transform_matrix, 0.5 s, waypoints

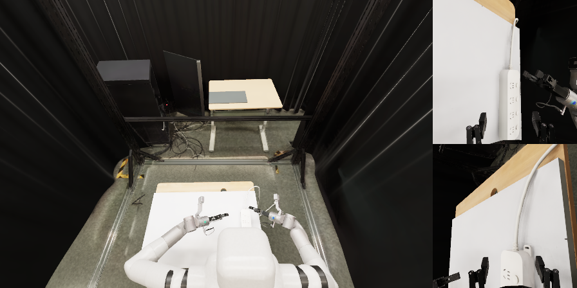R 434 -168 86, 52 69 -50, 0 -58 -81, 70. L 371 47 136, 34 -77 -54, 1 -57 82, 69. Camera -49 76 1352, 66 0 -75, -2 -100 -2
right matrix: 0.851 0.002 0.525 0.434 -0.425 -0.585 0.691 -0.168 0.308 -0.811 -0.497 0.086; gripper: 0.070
left matrix: 0.940 0.008 0.341 0.371 0.284 -0.571 -0.770 0.047 0.188 0.821 -0.539 0.136; gripper: 0.069

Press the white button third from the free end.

right matrix: 0.851 0.003 0.525 0.433 -0.423 -0.588 0.689 -0.190 0.311 -0.809 -0.499 0.130
left matrix: 0.940 0.008 0.340 0.371 0.283 -0.570 -0.771 0.047 0.188 0.821 -0.538 0.136; gripper: 0.070
